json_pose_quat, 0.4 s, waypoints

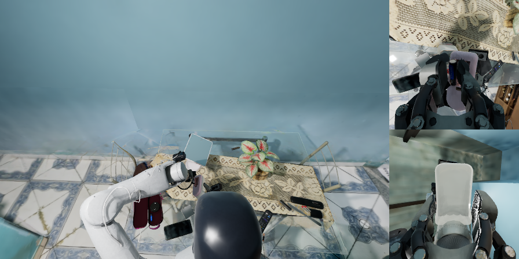R 449 40 267, 57 55 61, 0 74 -67, 58. L 487 88 318, 43 -27 -86, 9 -94 34, 11. Camera -49 47 1281, 68 1 -74, -1 -100 -3
{"right": {"position": [0.449, 0.040, 0.267], "rotation": [0.892, -0.341, 0.276, -0.106], "gripper": 0.058}, "left": {"position": [0.487, 0.088, 0.318], "rotation": [0.159, 0.962, 0.081, 0.208], "gripper": 0.011}}

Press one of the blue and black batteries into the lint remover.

{"right": {"position": [0.449, 0.040, 0.266], "gripper": 0.017}, "left": {"position": [0.488, 0.079, 0.307], "rotation": [0.147, 0.961, 0.089, 0.216], "gripper": 0.000}}
